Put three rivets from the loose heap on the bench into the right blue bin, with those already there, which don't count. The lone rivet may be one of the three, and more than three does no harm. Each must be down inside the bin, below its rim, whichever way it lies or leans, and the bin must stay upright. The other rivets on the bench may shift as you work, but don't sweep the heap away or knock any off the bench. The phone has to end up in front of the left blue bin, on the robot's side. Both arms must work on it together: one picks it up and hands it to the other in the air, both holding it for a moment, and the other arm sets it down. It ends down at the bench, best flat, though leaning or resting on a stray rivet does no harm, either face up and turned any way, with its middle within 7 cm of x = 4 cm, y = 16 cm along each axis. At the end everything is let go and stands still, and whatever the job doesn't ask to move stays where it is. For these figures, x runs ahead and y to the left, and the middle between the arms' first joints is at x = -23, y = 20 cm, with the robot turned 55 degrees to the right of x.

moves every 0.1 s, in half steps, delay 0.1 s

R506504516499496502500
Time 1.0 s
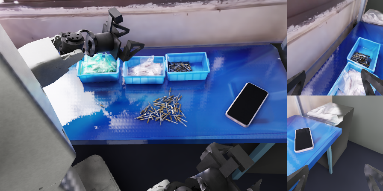C556 R553644296580537547551499414089e415632220 L488642402579536550554500416089e357632312

R514508530497494505500 L504496500
R529514566495488508500 L504494500
R543516592491484511500 L502494501
R555516611488480511500 L503496499
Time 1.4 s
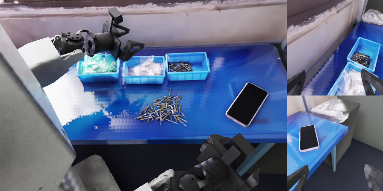C556 R554646303577541549554500416089e419634222 L488642402579536550554500416089e357632312

R562514618488478511500e635534548 L503496499
R564520626487476513500e644528556
R568526636486476515500e654520567
R569524641484476514500e656512578
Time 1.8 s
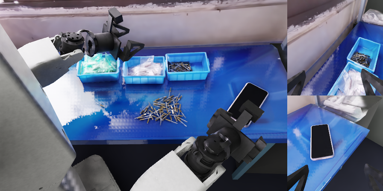C556 R562651326565551556566500425089e441640232 L488642402579536550554500416089e357632312

R572524648483474515500e663502587
R569526637484476514500e652494585
R567530626484478514500e641488580
R555538592487484509500e607488559
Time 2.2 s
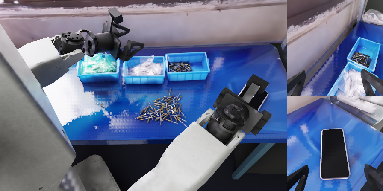C556 R568654343555559560573501432089e457641241 L488642402579536550554500416089e357632312

R542546557491490506500e571490538
R528538520496496502500
R513532491
R503528488
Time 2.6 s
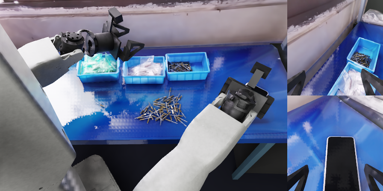C556 R575661357547564561579500438089e471640250 L488642402579536550554500416089e357632312

R504524490
R505512492
R505506492
R504504493
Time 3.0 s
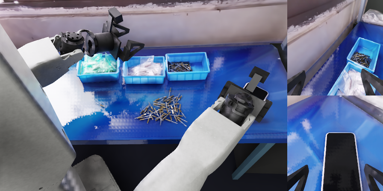C556 R575664356547564561579501438089e471640249 L488642402579536550554500416089e357632312

R504504493
R504504493
R503502495
R503502495
R502502497
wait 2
